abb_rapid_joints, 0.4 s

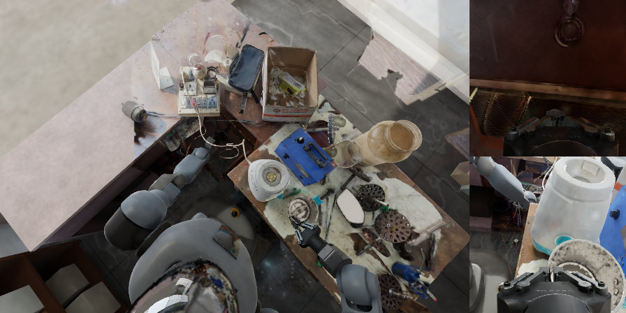R joints -138 9 92 133 36 -17 -47, 282 -166 149, 16 63 -76, 99 -10 13, 7. L joints 52 -77 -28 -33 -15 -26 10, 537 358 -279, 91 3 -41, 3 -100 -1, 0. Camera 196 46 1000, 16 13 -98, 63 -78 0
T_ROB_R: MoveAbsJ [-138.1,8.7,91.9,132.7,35.7,-17.2,-46.6], vmax, fine, tool0;
T_ROB_R: g_MoveTo 6.6;
T_ROB_L: MoveAbsJ [51.6,-76.9,-27.7,-32.5,-14.8,-25.6,9.6], vmax, fine, tool0;
T_ROB_L: g_MoveTo 0.0;

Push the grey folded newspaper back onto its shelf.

T_ROB_R: MoveAbsJ [-131.6,7.9,100.6,132.9,40.8,-21.7,-57.9], vmax, fine, tool0;
T_ROB_R: g_MoveTo 0.0;
T_ROB_L: MoveAbsJ [56.7,-77.3,-26.9,-38.5,-10.0,-26.6,-0.5], vmax, fine, tool0;
